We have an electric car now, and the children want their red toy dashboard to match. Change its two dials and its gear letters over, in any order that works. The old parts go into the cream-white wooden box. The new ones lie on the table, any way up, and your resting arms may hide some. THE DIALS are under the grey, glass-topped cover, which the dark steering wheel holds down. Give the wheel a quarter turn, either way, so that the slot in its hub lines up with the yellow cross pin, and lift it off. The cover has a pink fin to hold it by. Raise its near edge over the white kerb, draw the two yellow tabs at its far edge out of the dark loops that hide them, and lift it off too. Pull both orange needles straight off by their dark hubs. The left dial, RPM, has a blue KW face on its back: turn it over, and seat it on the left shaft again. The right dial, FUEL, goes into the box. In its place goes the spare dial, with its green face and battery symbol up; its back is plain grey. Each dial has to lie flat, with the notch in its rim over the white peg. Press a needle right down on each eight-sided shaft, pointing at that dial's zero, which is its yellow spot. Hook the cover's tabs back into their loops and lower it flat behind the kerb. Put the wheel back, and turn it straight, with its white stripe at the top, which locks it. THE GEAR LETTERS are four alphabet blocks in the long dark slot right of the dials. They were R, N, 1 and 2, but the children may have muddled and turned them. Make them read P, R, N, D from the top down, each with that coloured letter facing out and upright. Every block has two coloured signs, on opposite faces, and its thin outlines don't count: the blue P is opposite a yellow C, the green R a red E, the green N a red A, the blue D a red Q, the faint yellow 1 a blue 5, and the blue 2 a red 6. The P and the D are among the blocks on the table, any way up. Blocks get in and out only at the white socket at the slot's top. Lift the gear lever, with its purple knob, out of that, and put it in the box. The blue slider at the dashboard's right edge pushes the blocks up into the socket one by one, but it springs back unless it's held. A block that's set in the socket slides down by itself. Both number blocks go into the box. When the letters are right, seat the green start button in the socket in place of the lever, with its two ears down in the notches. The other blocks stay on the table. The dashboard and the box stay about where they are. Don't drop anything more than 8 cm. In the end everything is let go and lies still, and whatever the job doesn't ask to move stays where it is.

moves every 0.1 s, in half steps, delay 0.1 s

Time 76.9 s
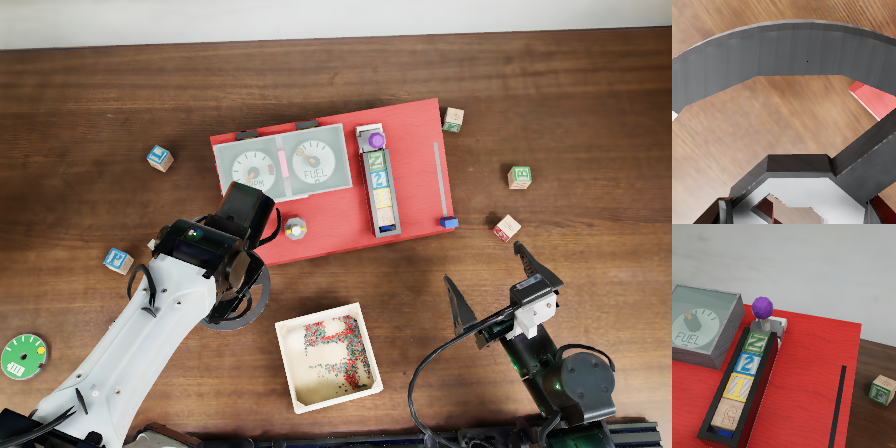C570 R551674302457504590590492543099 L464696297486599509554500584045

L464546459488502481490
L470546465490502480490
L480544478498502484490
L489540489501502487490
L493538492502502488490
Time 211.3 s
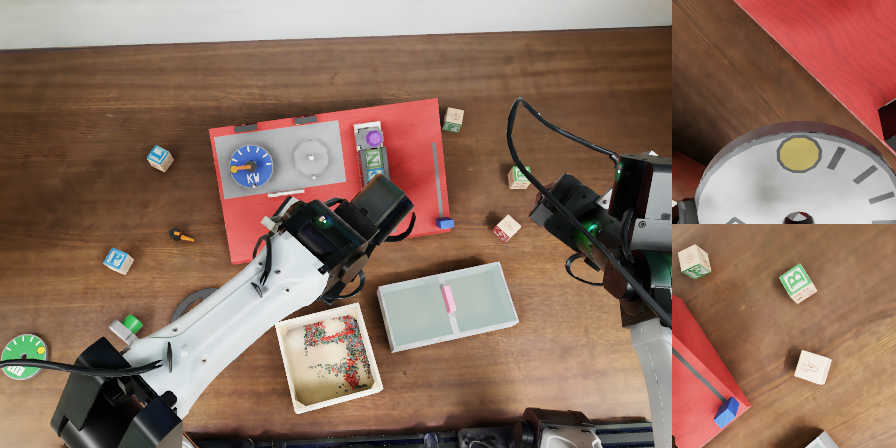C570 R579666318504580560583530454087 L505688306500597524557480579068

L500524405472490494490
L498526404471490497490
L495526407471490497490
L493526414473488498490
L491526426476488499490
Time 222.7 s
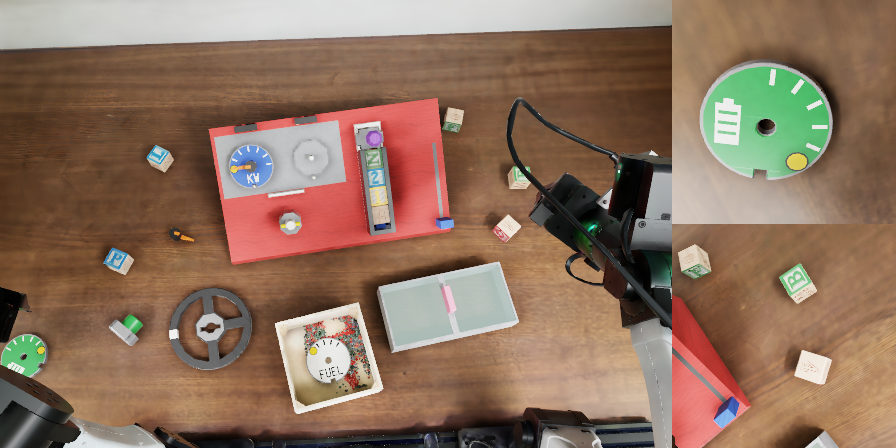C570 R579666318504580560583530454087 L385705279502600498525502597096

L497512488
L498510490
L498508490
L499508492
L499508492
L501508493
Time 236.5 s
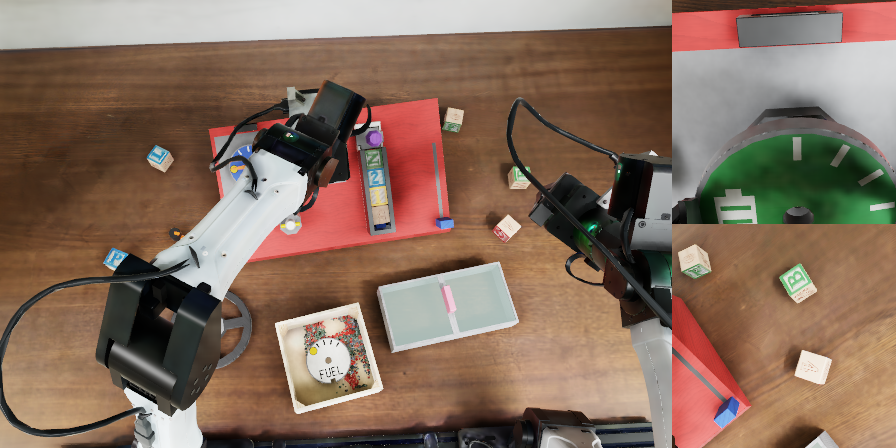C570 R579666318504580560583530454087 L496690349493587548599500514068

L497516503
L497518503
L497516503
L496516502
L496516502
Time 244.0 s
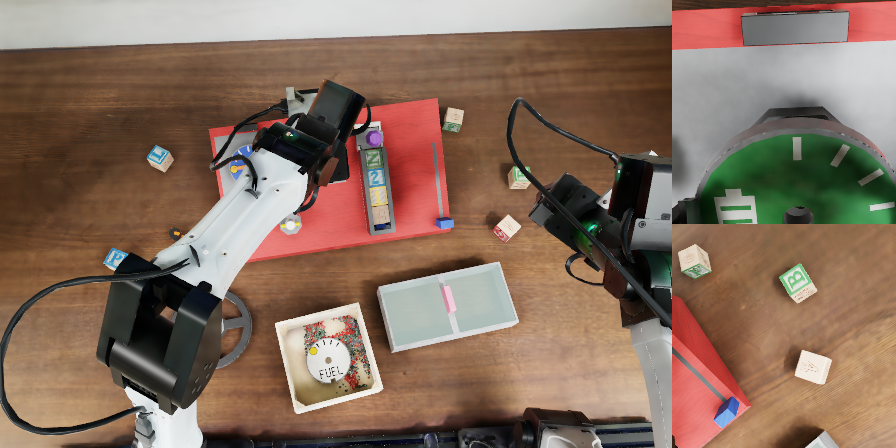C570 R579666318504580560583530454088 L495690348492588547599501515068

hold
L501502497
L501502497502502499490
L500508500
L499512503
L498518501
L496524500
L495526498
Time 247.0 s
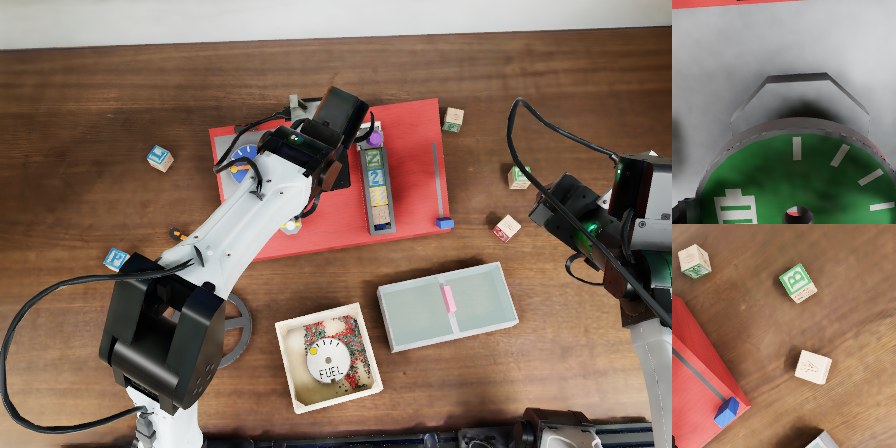C570 R579666318504580560583530454088 L496693346491589544599503514068

L499474509509500496490
L499476509509500496490
L499480509507500497490
L499482509507500497490
L499484507507500497490
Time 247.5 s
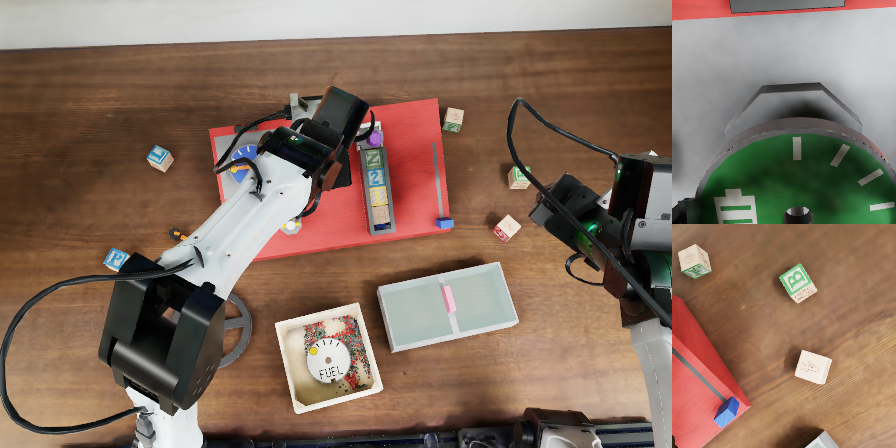C570 R579666318504580560583530454088 L496692347492589545599502514068

L500484504506500498490
L500484504
L500484504
L500484504
L500484504
L499486503
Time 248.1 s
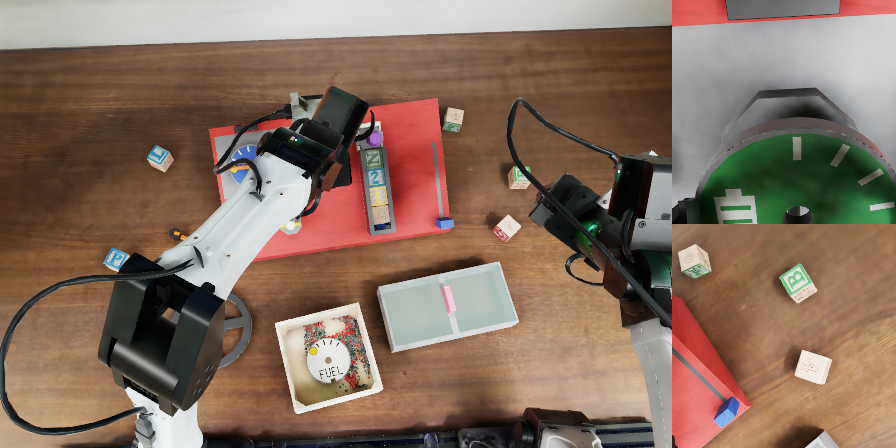C570 R579666318504580560583530454088 L496692347492588546599501514068

L498486501
L498486501
L498488501
L498488501
L498488501
L498488501
L498488501
L498492501
hold
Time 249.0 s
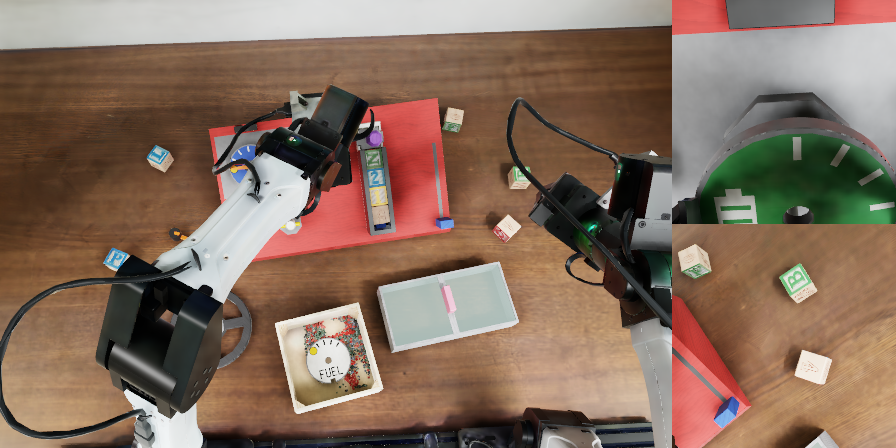C570 R579666318504580560583530454088 L496691347493588548599501514068

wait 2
L495502504
L492504507
L494504507
L497504503
L501504502
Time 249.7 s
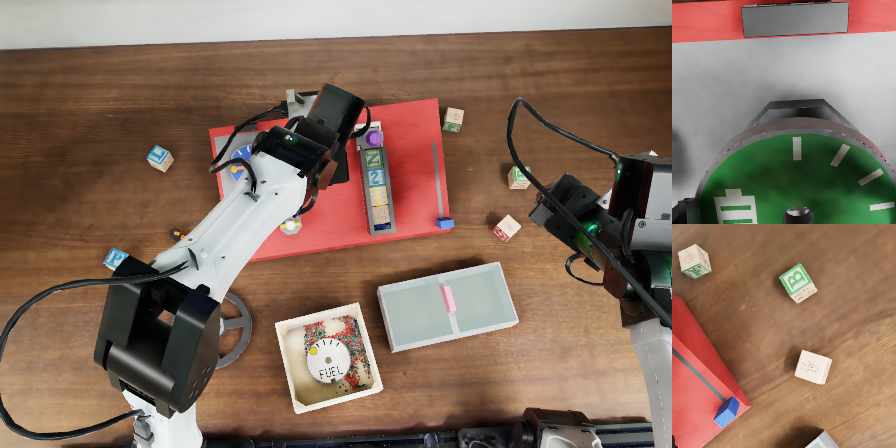C570 R579666318504580560583530454088 L495691348492588548599501515068

L503504501
L503504501
L503504501
L503504501
L503504501
L502504499
L502504499
L502504499
L500504500
L500504500
L501504502
L501506502
L500510504
L500514506
L499520507
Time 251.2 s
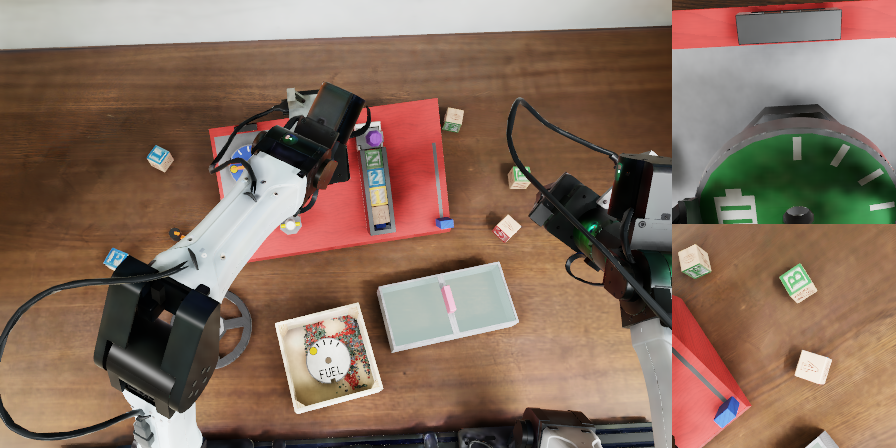C570 R579666318504580560583530454088 L496690348493587549599500514068

L496524506
L495526504494498502490
L494528500493498503490
L496526500493498503490
L496524500494500502490
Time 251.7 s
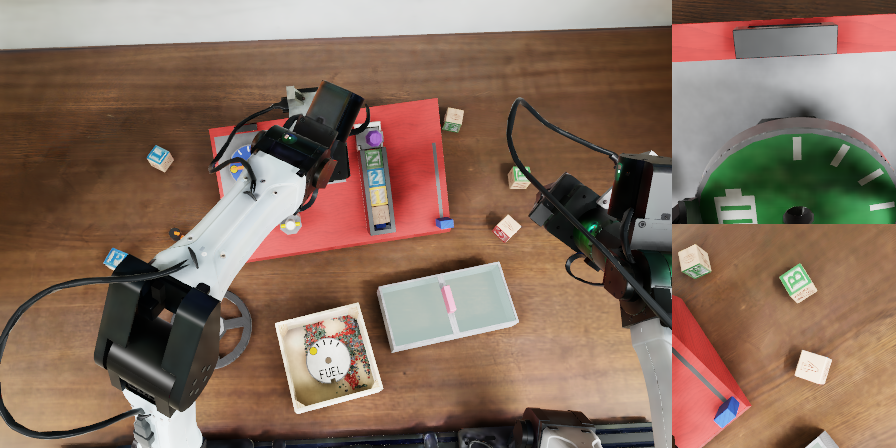C570 R579666318504580560583530454088 L496690349494587550599499514068

L497522499494500502490
L496522500494500502490
L497520499
L497520499
L497520499
L497518499
L497518499
L497518499
L498518501
L497518499
L497518499
L497518499
L497518499
L500506494
L501496487
L502480478
L504462472
L508456482
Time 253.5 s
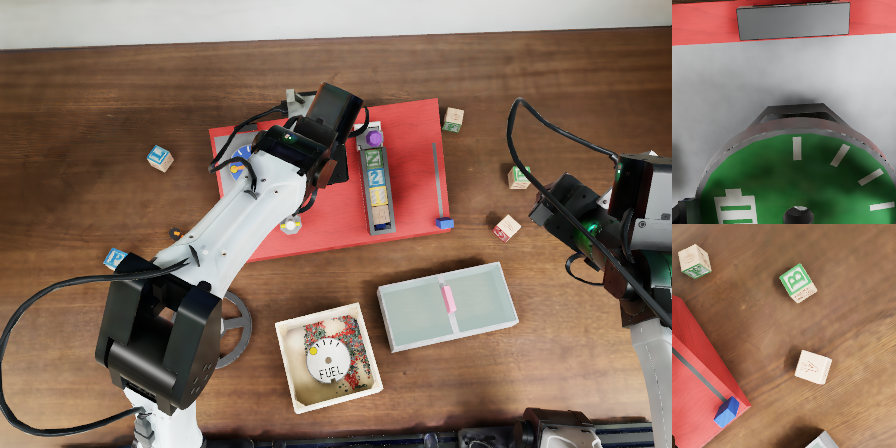C570 R579666318504580560583530454088 L495692348493588547599501514068

L505458487506498498490
L508458503511496495490
L509464505511498495490
L509464505511498495490
L509470507511498495490
L508476510511498495490
L510478509511498495490
L507484506508498499490
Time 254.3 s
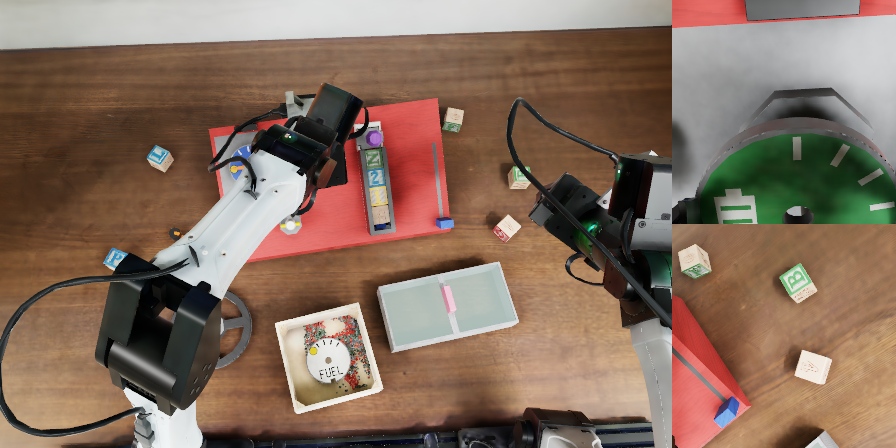C570 R579666318504580560583530454088 L495692347492589545599501514068

L506488504506498500490
L505488502506498500490
L505488502
L505488502
L505488502
L505488502
L503488503
L500490500
L499492498
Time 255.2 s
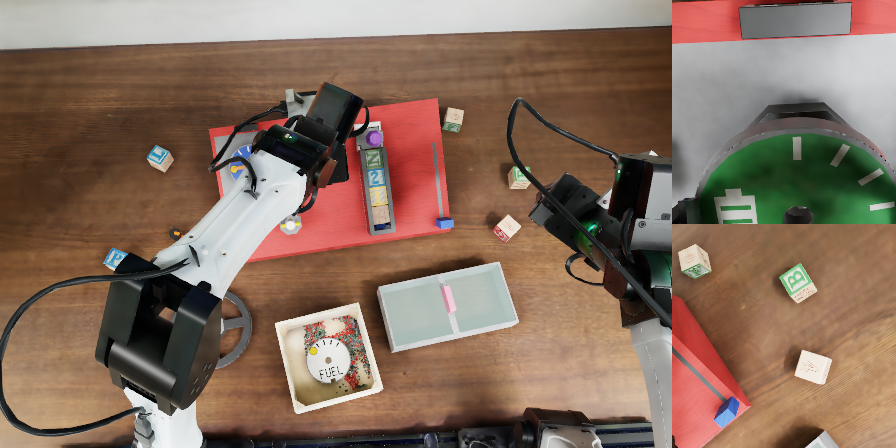C570 R579666318504580560583530454088 L495691348493588547599500515068

L499490498
L499490498
L499492498
L499492498
L499492498
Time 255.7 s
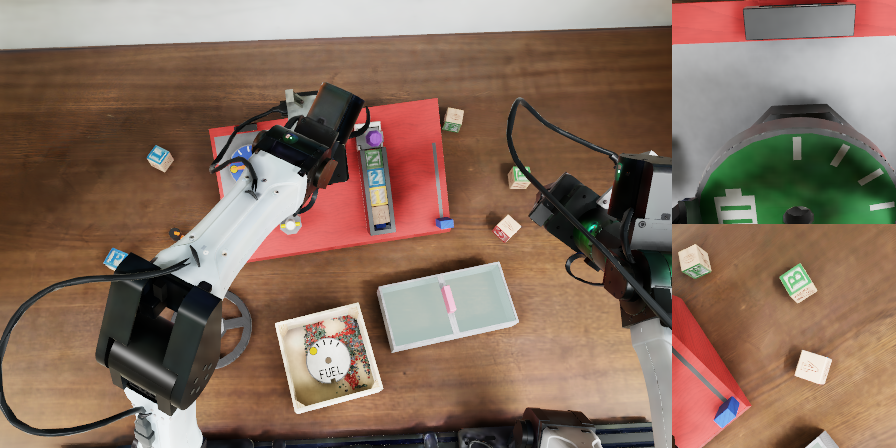C570 R579666318504580560583530454088 L495691348492588547599501516068

L499492498
L499492498
L499492498
L499492498
L502496499499502498490
L504500500
L504500500
L504500500
L504500500
L504500500
L504500500
L504500500
L504500500
L504500500
hold
L504500500
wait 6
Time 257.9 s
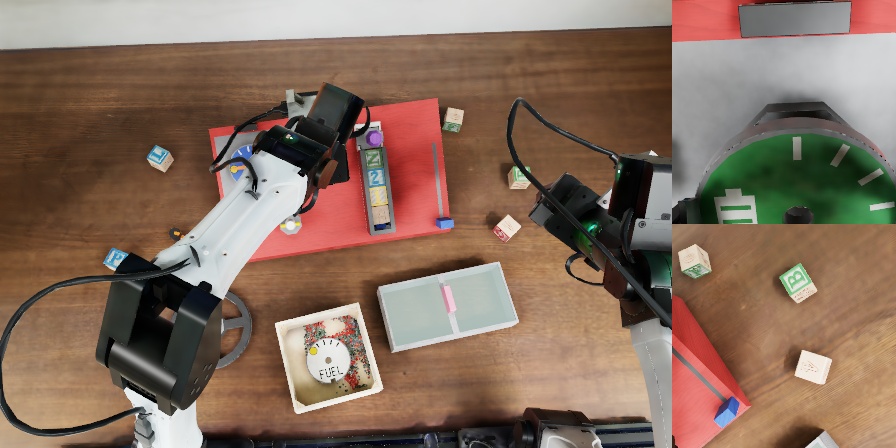C570 R579666318504580560583530454088 L495691348493588547599500515068

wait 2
L501500502
L500504504
L500508506
L499510509
L500514511
L499514509
L499514509
L499516507
L499516507
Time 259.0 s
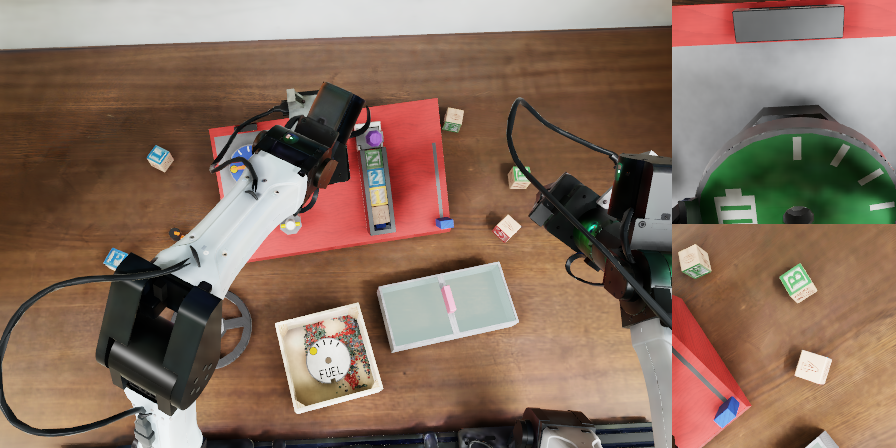C570 R579666318504580560583530454088 L496691348493588548599500515068

L499516507
L499516507
L498516505
L499514503
L499514503
L499514503
L501514502
L501514502
L501514502
L501514502
L501514502
L501514502
L501514502
L500514500
L500514496
L498516496
L498518496
L498518496
L498518496
L497518497
L497518497
L498514496
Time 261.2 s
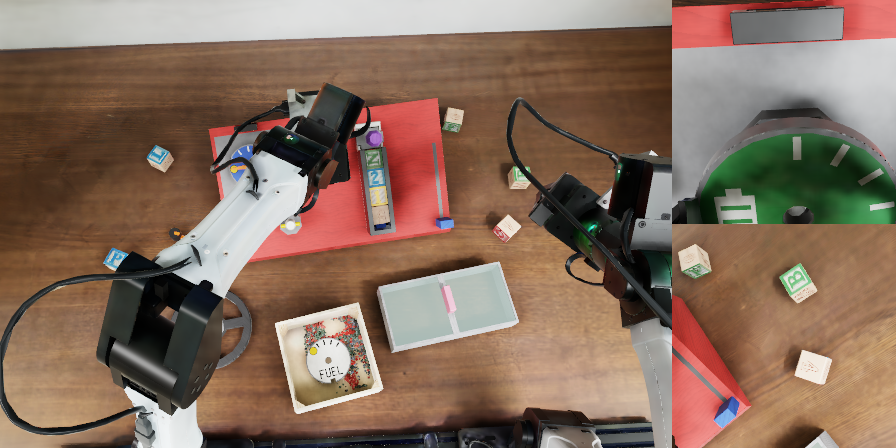C570 R579666318504580560583530454088 L496692349493587548599500515068

L500506494
L499502492
L499502492
L499502492
L499502492
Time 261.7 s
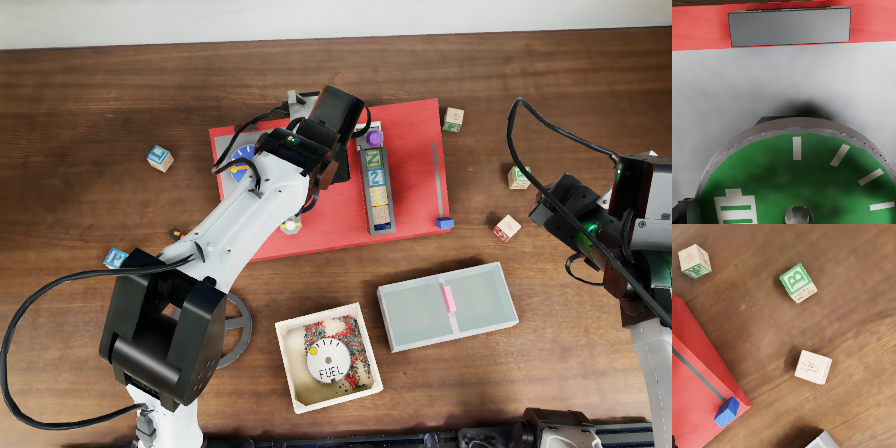C570 R579666318504580560583530454088 L496693350492587549599500515068

L500500494
L500500494
L500500494
L498500494
L498500494
L500500494
L500500496
hold
L498504501
L500508504
L500512504498500501490
L500516504
L499518507
L499518507
L499518507
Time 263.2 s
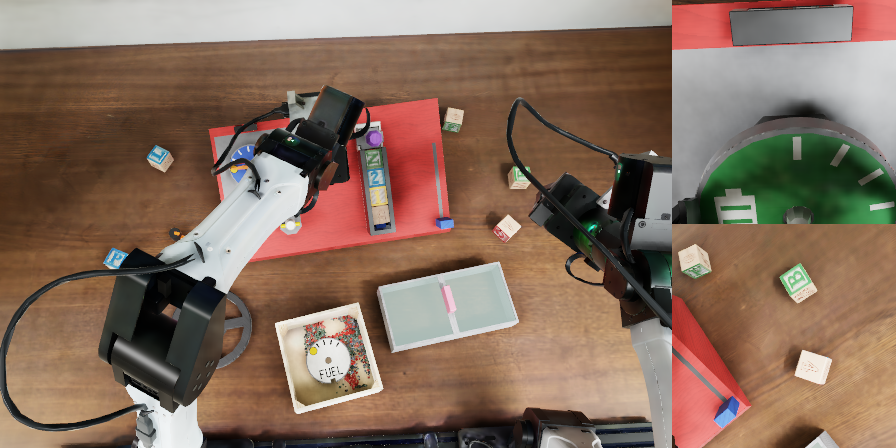C570 R579666318504580560583530454088 L496693349493587549599500515068

L500518506
L500518506
L500518506
L500518504
L500516504
L501512502
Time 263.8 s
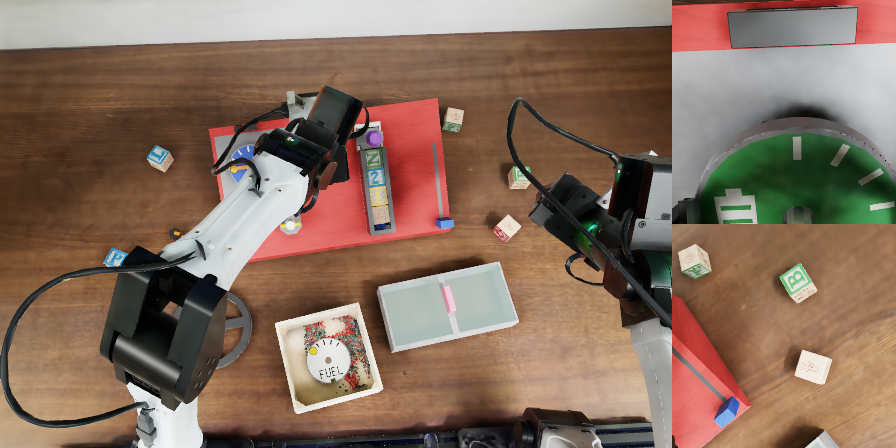C570 R579666318504580560583530454088 L495695350493587548599500515068

L501506502
hold
hold
hold
L500500500498502501517
L500500500498502501517
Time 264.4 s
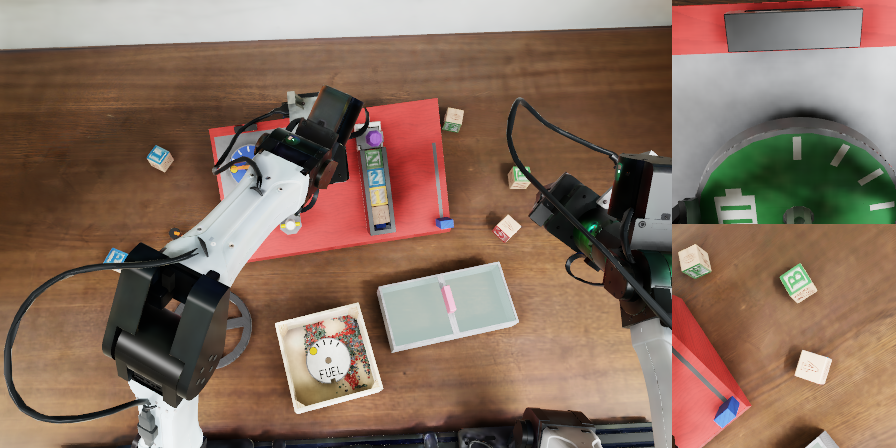C570 R579666318504580560583530454088 L495695351492587548599500515068

L503500501500500500514
L501476513510498498500
L500500500500500500500
L500500500
hold
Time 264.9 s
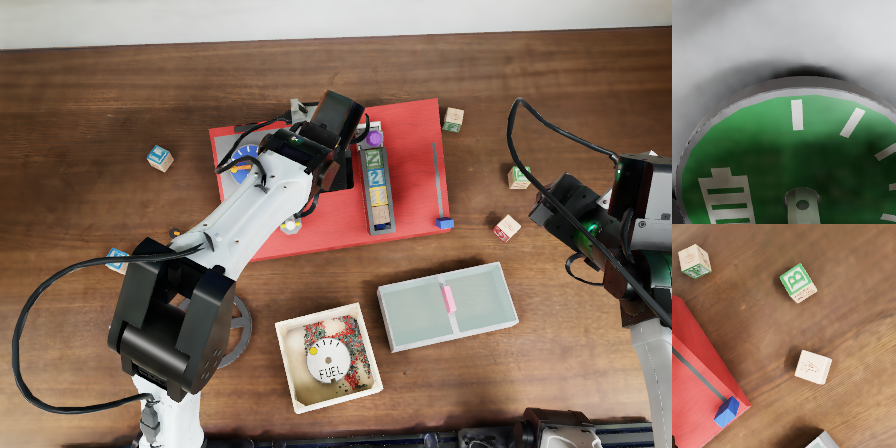C570 R579666318504580560583530454088 L495699348492590542599503512083

L500496504
L500496506
L500496506
L503478501
L503462497
L503442497507498497500
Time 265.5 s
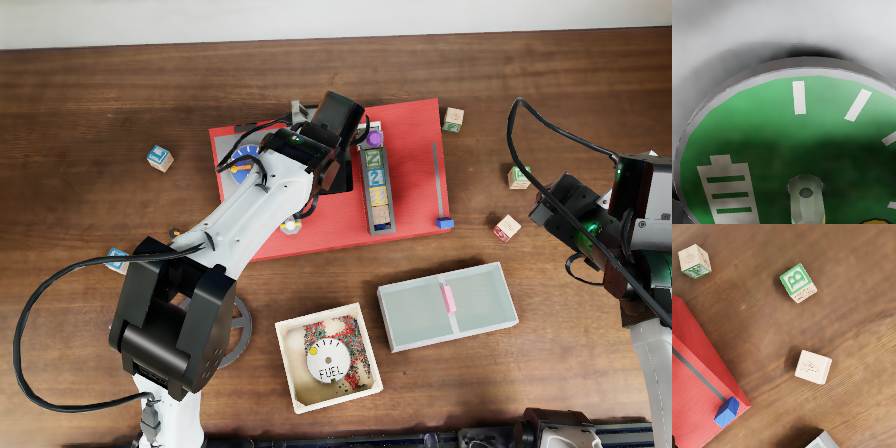C570 R579666318504580560583530454088 L495701346491592538599505511083

L506418509513496495500
L506418515517496495500
L509420522521496494500
L508430520521496494500
L508432519521496494500
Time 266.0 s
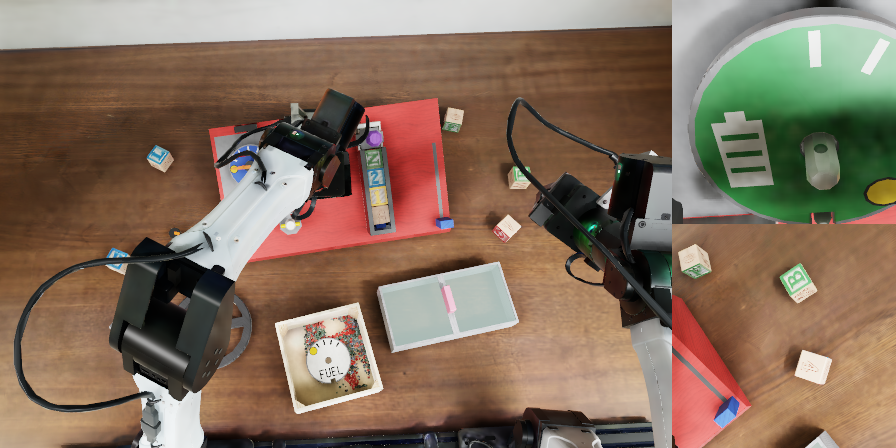C570 R579666318504580560583530454088 L495699344490594534599506511083

L508432519521496494500
L508432519521496494500
L508434519519496494500
L505446517517496495500
L500470511510498498500
L495496504
L496506500
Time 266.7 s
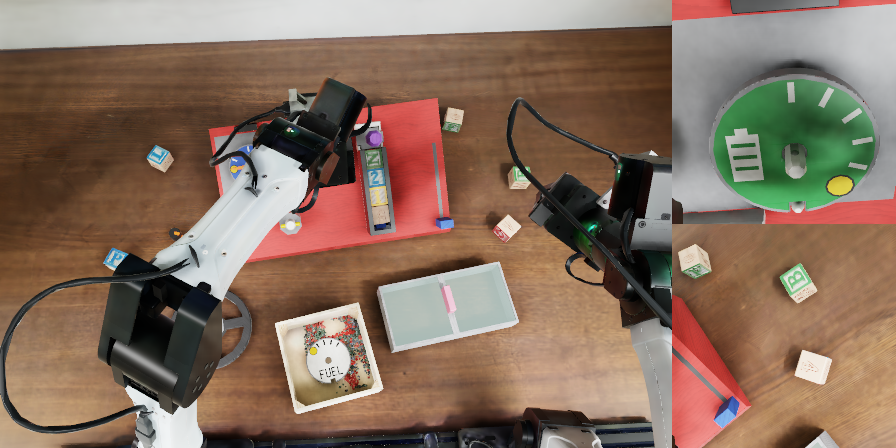C570 R579666318504580560583530454088 L496690346493590542599501513083

L496506500
L497506499
L497506499
L498506501
L498506501
L498506501
L498506501
L500506500
L485486484495510509500
L471466471491522515500
L458460472489534520500
